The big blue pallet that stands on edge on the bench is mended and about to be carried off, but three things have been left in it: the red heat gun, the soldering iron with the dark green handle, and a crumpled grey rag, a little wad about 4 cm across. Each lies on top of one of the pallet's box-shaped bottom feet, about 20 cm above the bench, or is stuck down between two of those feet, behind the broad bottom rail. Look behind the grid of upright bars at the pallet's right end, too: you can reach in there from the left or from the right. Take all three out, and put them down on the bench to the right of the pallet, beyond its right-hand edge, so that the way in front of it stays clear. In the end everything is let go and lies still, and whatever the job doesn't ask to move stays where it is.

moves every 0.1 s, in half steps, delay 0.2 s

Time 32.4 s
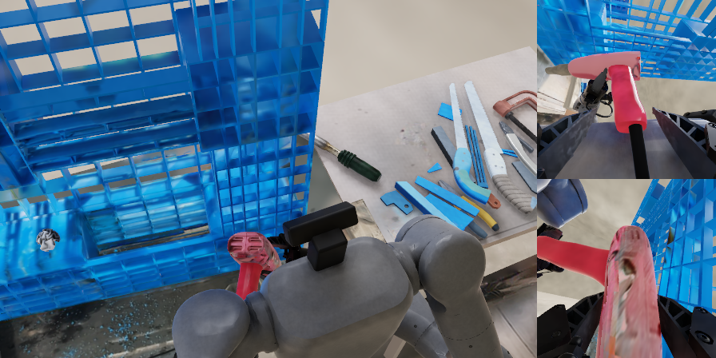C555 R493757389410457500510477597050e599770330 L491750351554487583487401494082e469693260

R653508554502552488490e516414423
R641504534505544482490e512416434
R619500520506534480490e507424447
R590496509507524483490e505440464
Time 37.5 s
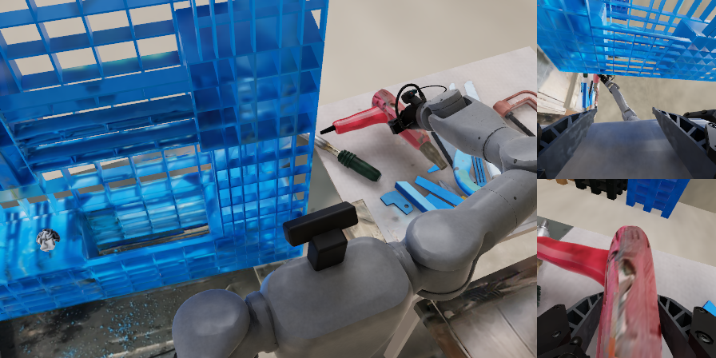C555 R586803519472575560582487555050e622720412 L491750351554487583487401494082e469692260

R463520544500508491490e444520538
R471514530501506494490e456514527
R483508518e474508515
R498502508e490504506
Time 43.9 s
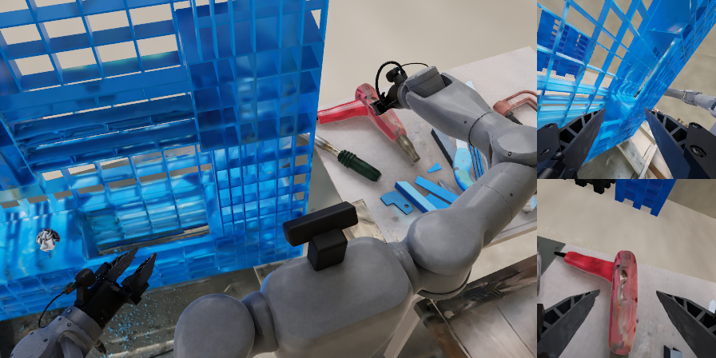C555 R580791525483576562585480548082e619718416 L442744381552507585576451457057e449720263

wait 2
L472520506492494511500e491496504
L394562521471482537500e463482519
L302586533457468563500e430468538
L248564536458460575500e418464552
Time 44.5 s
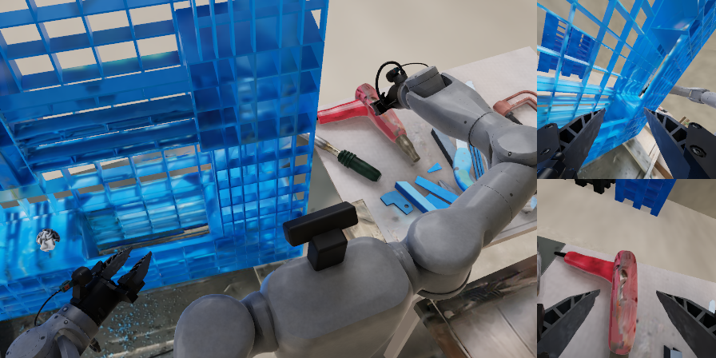C555 R580791525483576562585480548082e619718416 L435748382547516587582456463057e446720265

L258522530468462569500e428470555
L335496521482474547500e452480540
L435494511493490517500e479492518
L489500503
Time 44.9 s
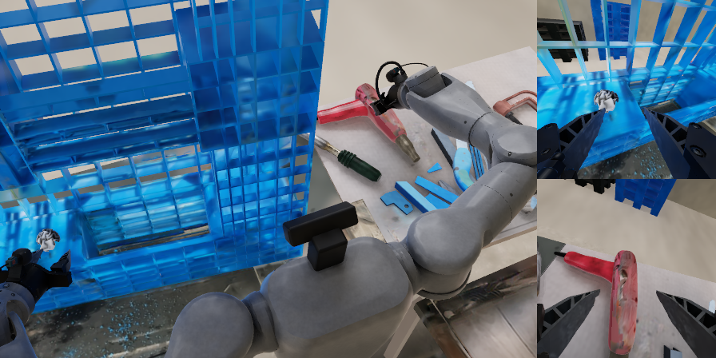C555 R580791525483577562585480548082e619718416 L389759388506553585600496496057e433714273

hold
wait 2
L499510520e487502511
L499526558e465504536
L505530568e460504542
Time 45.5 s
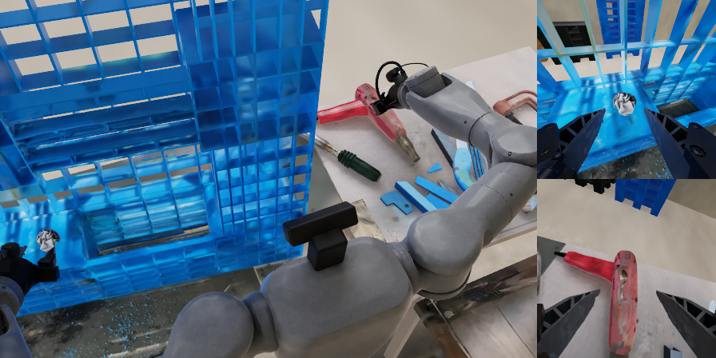C555 R580791525483577562585480548082e619718416 L384758390501554584600500498057e430714276

L507518538e478502525
L502506508
hold
hold
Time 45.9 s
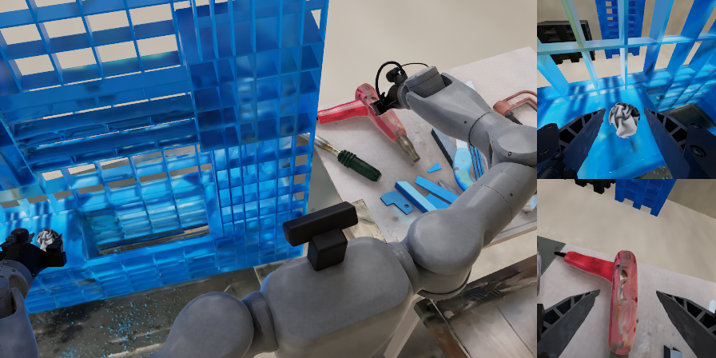C555 R580791525483577562585480548082e619718416 L384762399502554584600500498057e425714281

hold
L500504500
L500506500
L500508500
L500506500
L500508500
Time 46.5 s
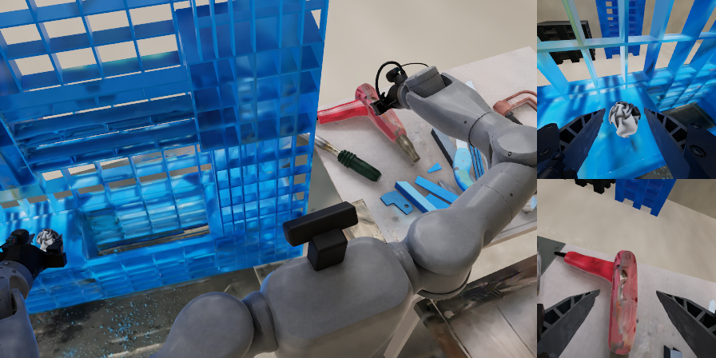C555 R580791525483577562585480548082e619718416 L384763399502554584600500498057e425714281

L500510500
L500510500
L499510497
L499514497
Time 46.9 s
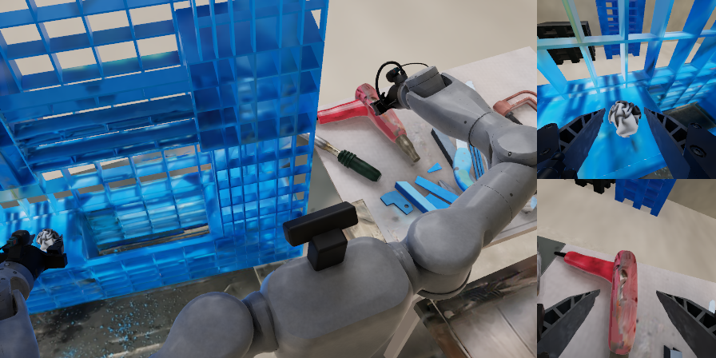C555 R580791525483577562585480548082e619718416 L384764399502554584600500498057e425714281

L502516496
L500500500500500500500
hold
hold
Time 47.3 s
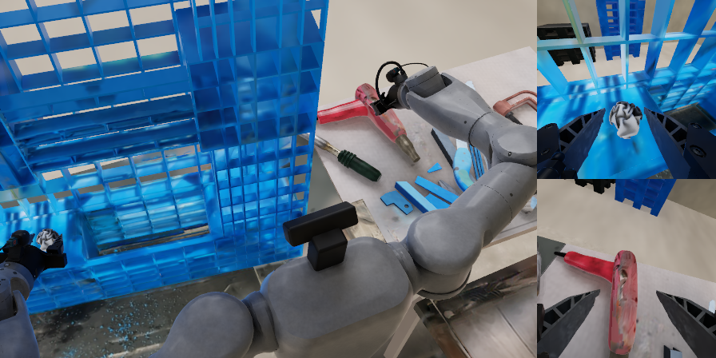C555 R580791525483577562585480548082e619718416 L384764400501553585600501498057e425714282

hold
L500502500500500500494
L500502500500500500494
L500502500500500500488
L500502500500500500488
L500502500500500500488
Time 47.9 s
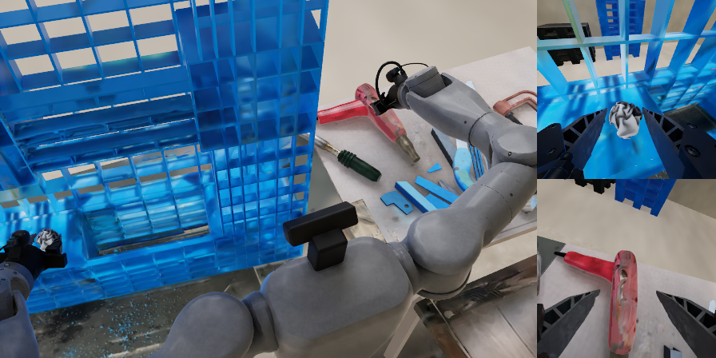C555 R580791525483577562585480548082e619718416 L384764400502553585600500498049e425714282

L500502500500500500488
L500500500500500500488
L500500500500500500488
L500500500500500500494
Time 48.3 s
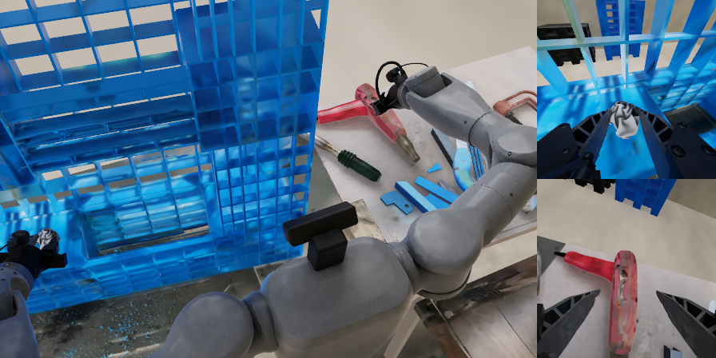C555 R580791525483577562585480548082e619718416 L384764400502553585600501498038e425714282

L500500500500500500494
L500500500500500500494
L500500500500500500504
hold
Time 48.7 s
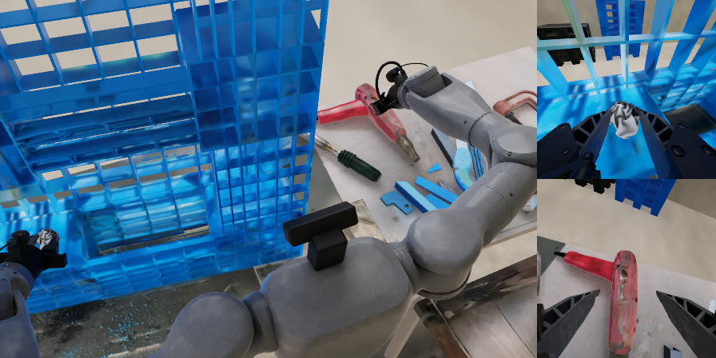C555 R580791525483577562585480548082e619718416 L384764400502553585600501498038e425714282

hold
L502482496
L505464496498500499500
L504448497
L504446500499500502500
L502466501
L501482503
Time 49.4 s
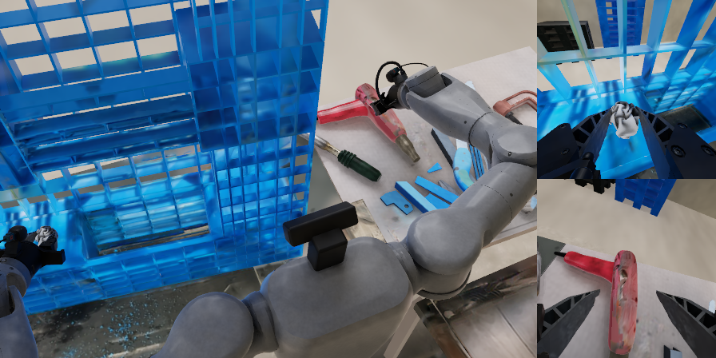C555 R580791525483577562585480548082e619718416 L385758398502555584600499498038e426714280

L502494501
L501494503
L499494502
L499494502
L499496502
hold
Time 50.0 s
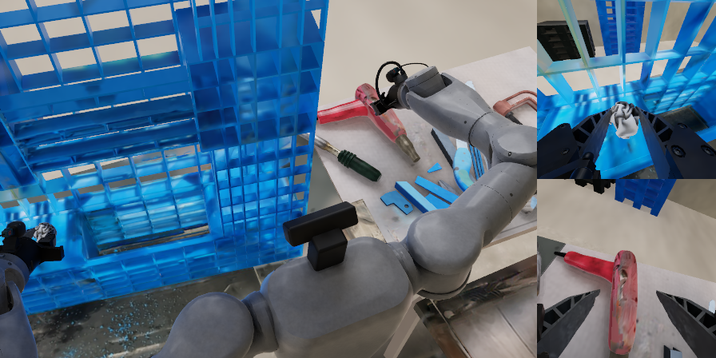C555 R580791525483577562585480548082e619718416 L385756399502555583600500498038e426714280

hold
L515500506501504498500e499498502
L558510515500516491500e495490504
L617524523499530484500e493480510
L666534524500540475500e488472514
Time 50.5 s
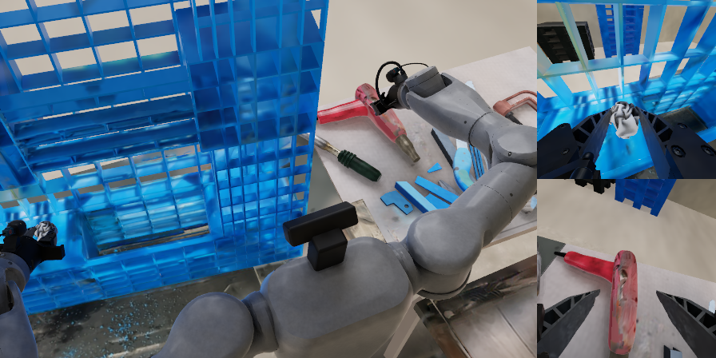C555 R580791525483577562585480548082e619718416 L388755400505554584600499495038e426713280

L705538514498548465500e484468521
L731534495496552457500e481468526
L742520474497552451500e481472531
L735502454498548444500e481478531
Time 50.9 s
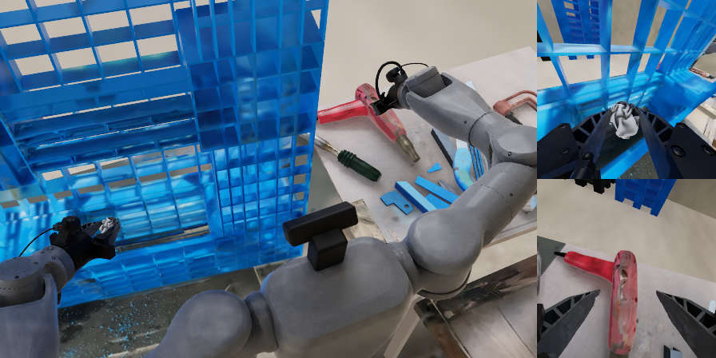C555 R580791525483577562585480548082e619718416 L424760404540548578592479466038e424708284

L712484442497540442500e481484531
L679468439495534445500e482488529
L641460443496526452500e486492527
L600464456497518462500e490496519
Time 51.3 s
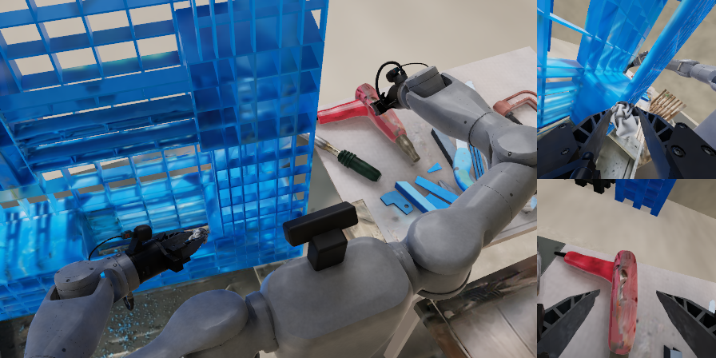C555 R580791525483577562585480548082e619718416 L465758397574527561565451442038e420704289

L559478470496510478500e493500512
L523492487498504490500e497500505
L505498496
hold
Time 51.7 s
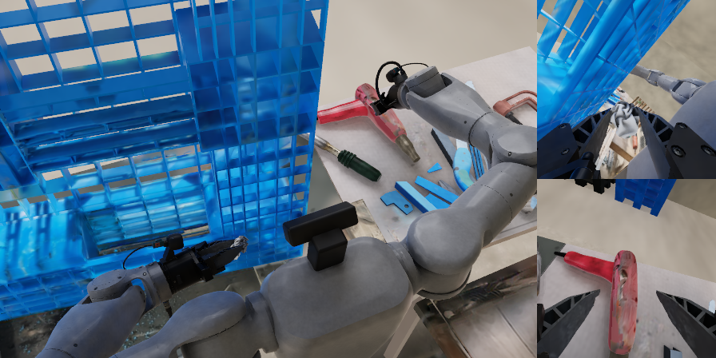C555 R580791525483577562585480548082e619718416 L487751388587506550541435436038e418703293

hold
hold
L504504502497500501500e498504504
L513516505495504502500e493516510
L528532508494508503500e483532523
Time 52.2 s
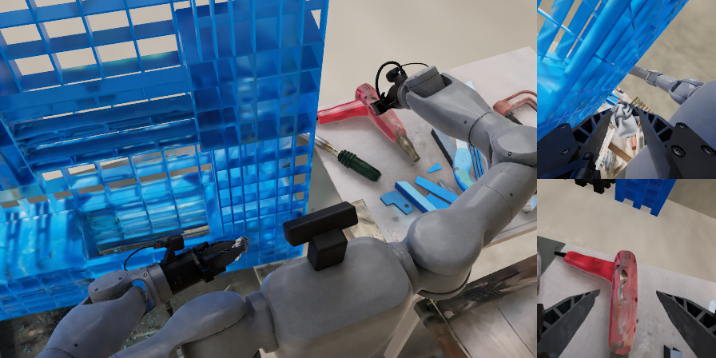C555 R580791525483577562585480548082e619718416 L487751388587505550541435436038e418704294

L542548511493510505500e480546534
L558560510491512509500e476558546
L571570511491518513500e475568559
L584578508491522518500e479576575
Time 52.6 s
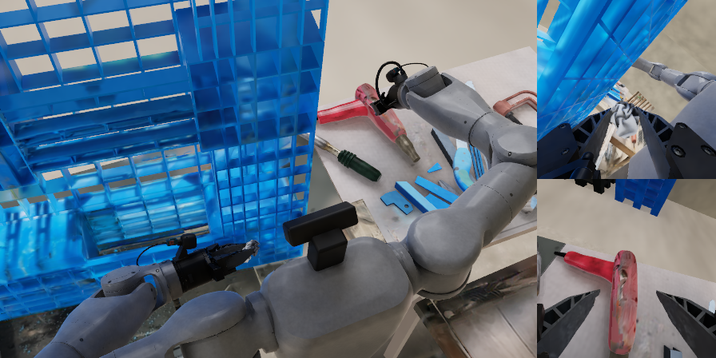C555 R580791525483577562585480548082e619718416 L493759390589512545540433438038e415711299

L594582507495524522500e483578588
L601586501498528529500e492578600
L601586497503530533500e502574612
L601582497511530535500e514568618
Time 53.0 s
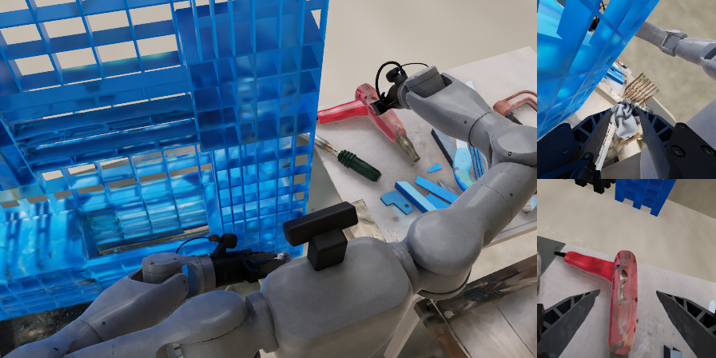C555 R580791525483577562585480548082e619718416 L510777392591530530542437435038e411726315

L596580499518532539500e525560624
L589572502524532540500e537550626
L582558507531530539500e548538623
L575548512538528538500e555528618
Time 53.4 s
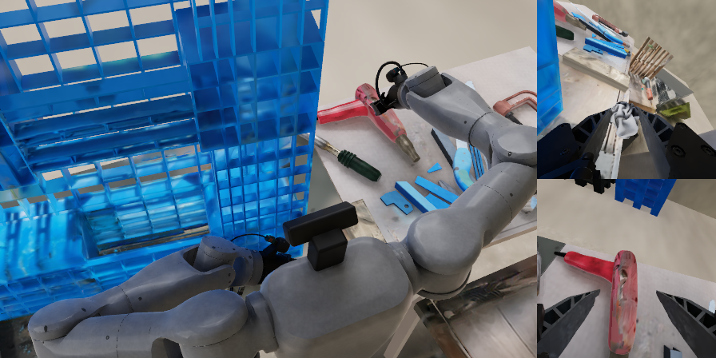C555 R580791525483577562585480548082e619718416 L529796392583554516543456421038e415739339

L569534519540526535500e561520607
L564520520542524531500e564512597
L560508523542522527500e564504584
L553500519537520520500e558500569
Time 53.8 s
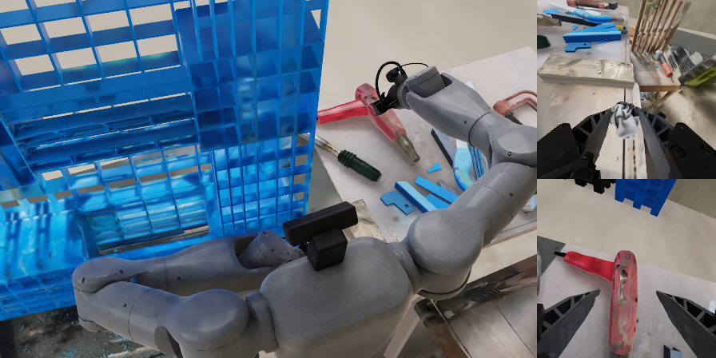C555 R580791525483577562585480548082e619718416 L543805397568570520535493407038e425745361

L543494518531516514500e549498553
L529494513523510512500e537496538
L520496506514506507500e525498522
L509500500507504504500e509498509
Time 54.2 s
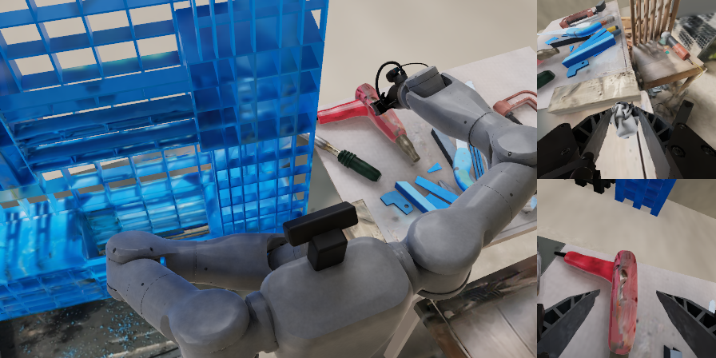C555 R580791525483577562585480548082e619718416 L553805402561573531523521405038e436745374

hold
hold
hold
hold
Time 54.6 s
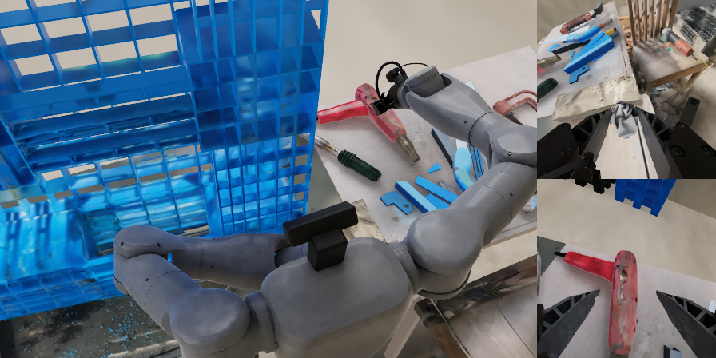C555 R580791525483577562585480548082e619718416 L554805402560573533521526406038e439745377

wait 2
L508496515502496496500e503506499
L526486557507482486500e515524497
L547470608513466471500e535548494
L549462646515450463500e554568488
L530462674515432458500e571580481
L497476677510420455500e581586471
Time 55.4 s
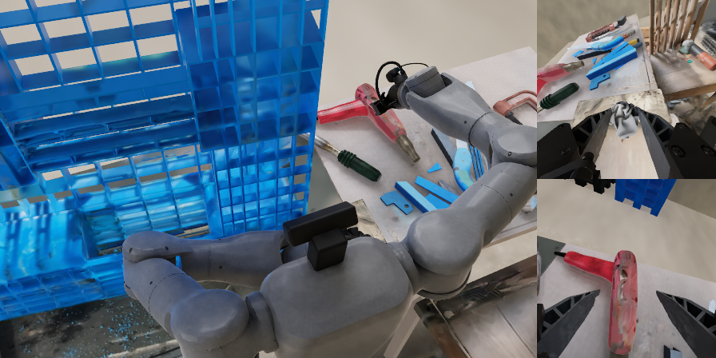C555 R580791525483577562585480548082e619718416 L560800419562561550541529414038e444751376

L452506663502412458500e588584458
L416542630492410464500e589574452
L399576584484414471500e587562451
L400594540481424481500e577548453
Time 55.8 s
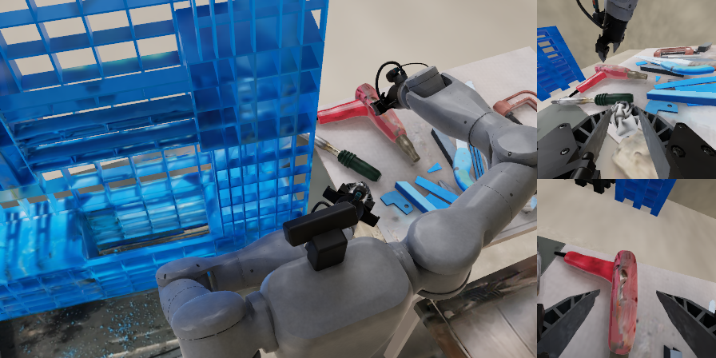C555 R580791525483577562585480548082e619718416 L555797455534540585589515457038e460767370

L418590506480440487500e562532460
L452560493486464493500e538518475
L483526493493486496500e515508488
L498506499
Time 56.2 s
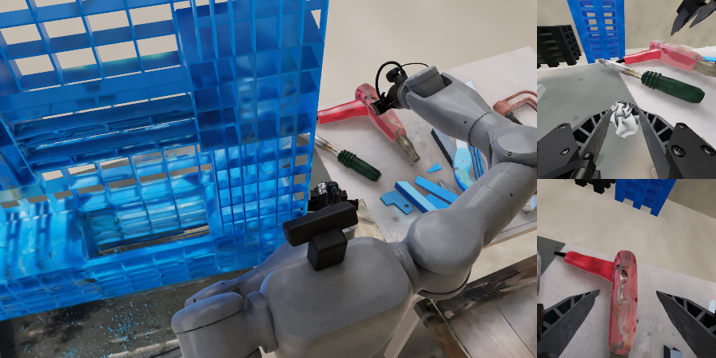C555 R580791525483577562585480548082e619718416 L536813463496548588600501504038e474776362

hold
hold
hold
L498504499
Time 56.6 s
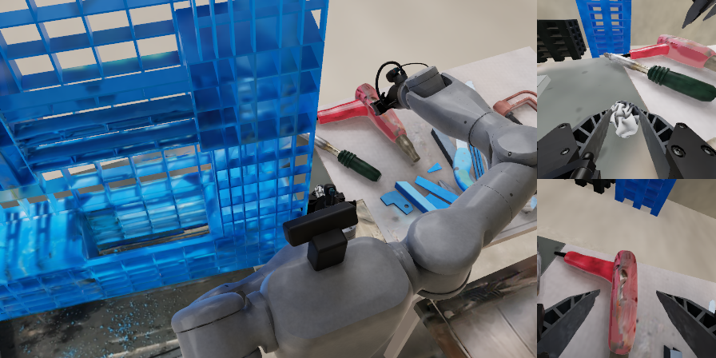C555 R580791525483577562585480548082e619718416 L534815463493550586600500508038e476777361

L500506500
L500508500
L500506500
L501508498
L501508498
L501510498
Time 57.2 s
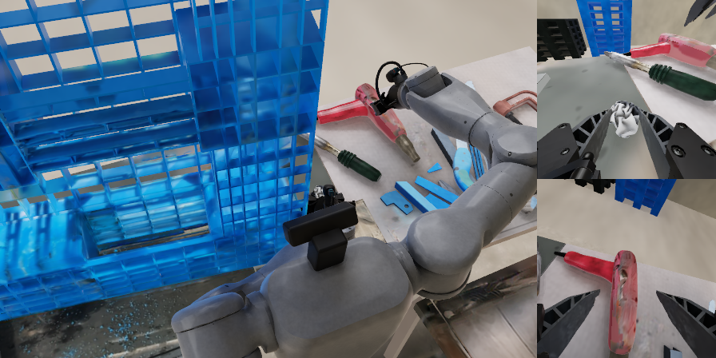C555 R580791525483577562585480548082e619718416 L534816463493550586600500508038e476777360

L503508499
L503508499
L504508497
L501508498
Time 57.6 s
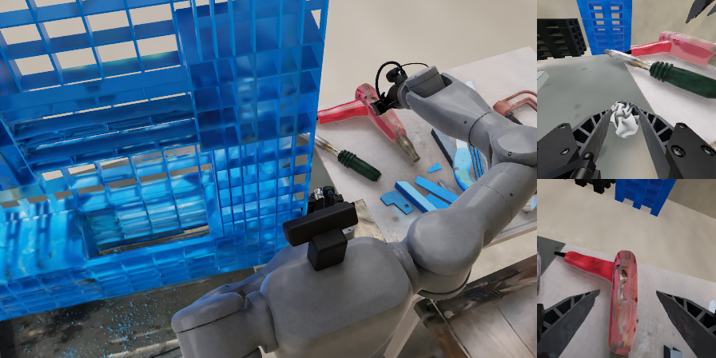C555 R580791525483577562585480548082e619718416 L534818463493550586600500508038e476777360

L501506498
L501506498
L501510498
L501512498
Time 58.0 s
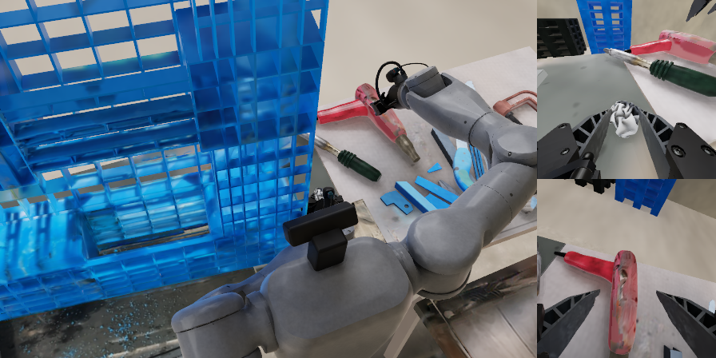C555 R580791525483577562585480548082e619718416 L534819463493550586600500508038e476777360

L500500500
L500500500500500500500
hold
hold
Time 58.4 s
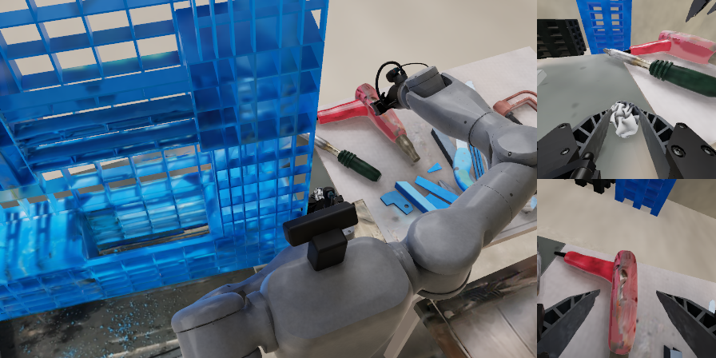C555 R580791525483577562585480548082e619718416 L534819463493549587600500508038e476777360

hold
hold
L501502498500500500519
L500500500500500500519
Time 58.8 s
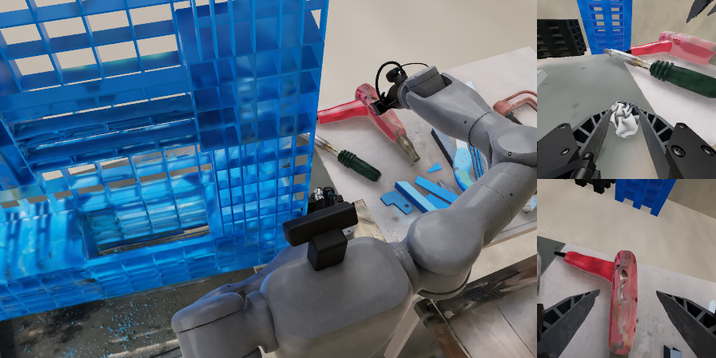C555 R580791525483577562585480548082e619718416 L534819463493549587600500508038e476777360

L502498501500500500511
L510498498
L512474486
L514450473
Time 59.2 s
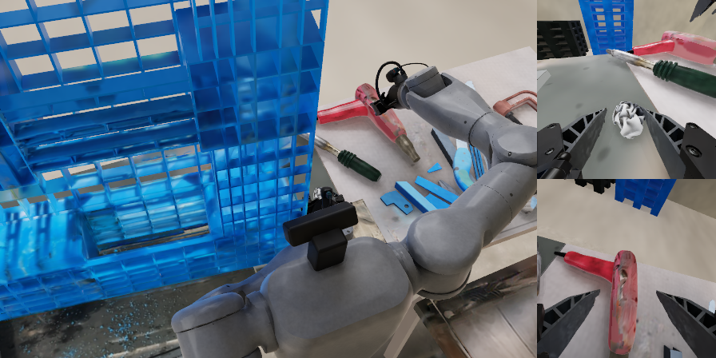C555 R580791525483577562585480548082e619718416 L533819464491549587600501510053e476777360

L513436471
L503440472
L499464484
L500488496
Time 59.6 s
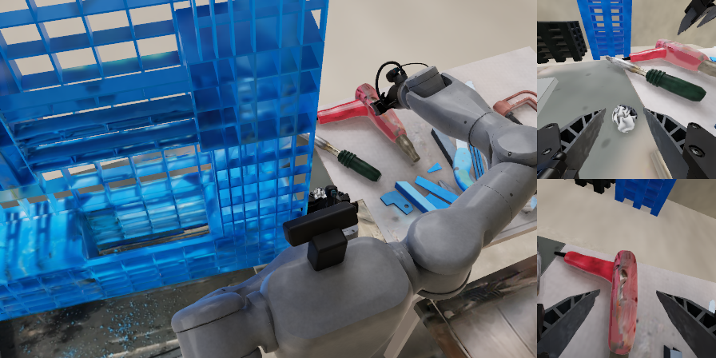C555 R580791525483577562585480548082e619718416 L535809459492549587600501508056e474777359

hold
hold
hold
hold
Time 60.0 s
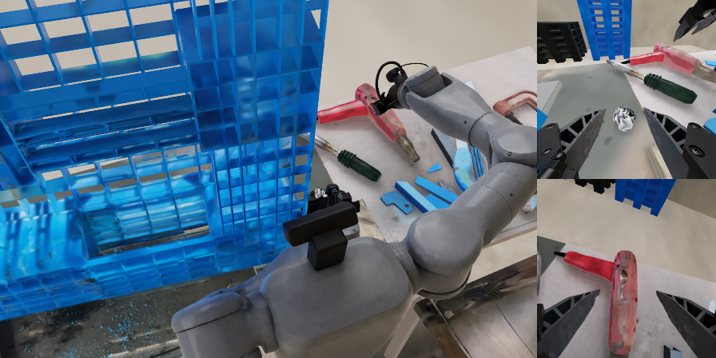C555 R580791525483577562585480548082e619718416 L535807457493549587600500508056e474778358

hold
hold
hold
hold
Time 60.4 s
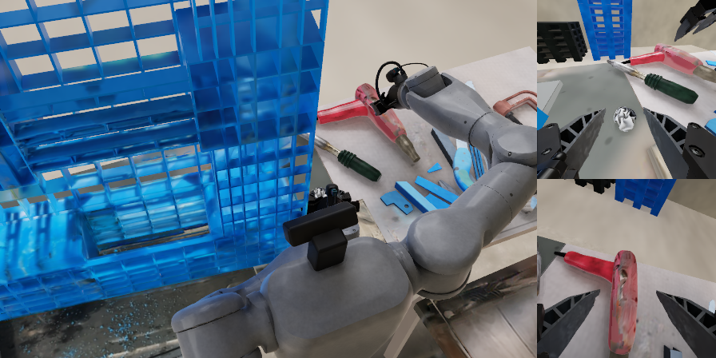C555 R580791525483577562585480548082e619718416 L535807457493549587600500509056e474778358

hold
hold
hold
hold
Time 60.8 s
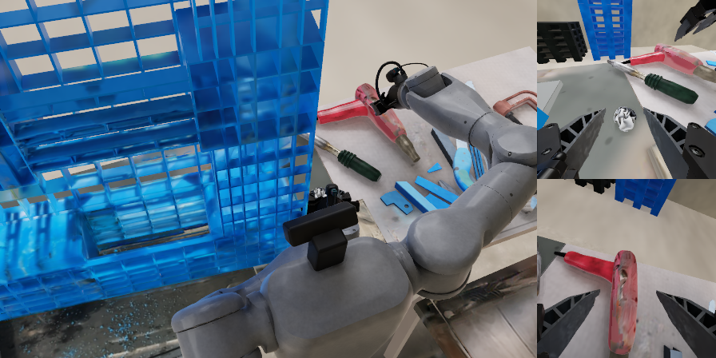C555 R580791525483577562585480548082e619718416 L535807457493549587600500509056e474778358

hold
hold
hold
hold
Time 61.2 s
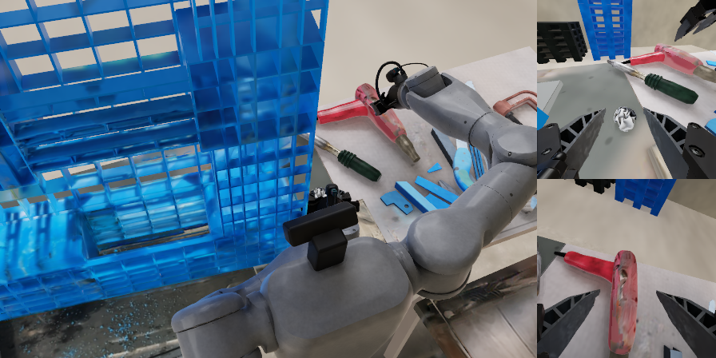C555 R580791525483577562585480548082e619718416 L535807457493549587600500509056e474778358

done
